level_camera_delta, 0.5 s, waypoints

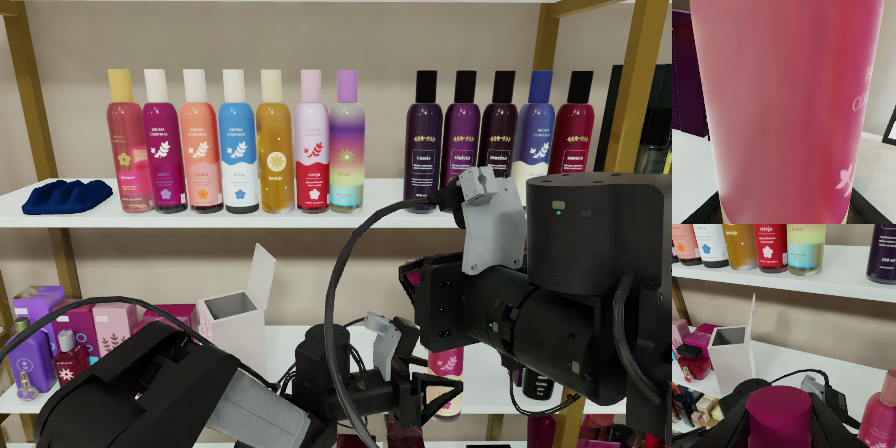R 80 177 384, -40 15 90, 92 4 40, 25. L 154 404 528, 97 -1 25, 25 -16 -96, 46. Camera 498, 0 32 95, 100 0 0

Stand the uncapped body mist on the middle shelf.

R526530490486480489475 L555505555514492500455
